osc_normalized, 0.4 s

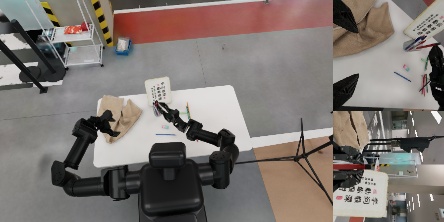R 594 19 180, 82 58 -4, 58 -82 -1, 13. L 445 312 169, 22 -53 -82, -93 -38 0, 95. Camera -156 10 1437, 48 -3 -88, -11 -99 -2

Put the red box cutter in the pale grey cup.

[0.010, 0.003, -0.292, -0.042, 0.092, -0.005, 0.83, 0.000, 0.000, 0.000, 0.000, 0.000, 0.000, -1.00]
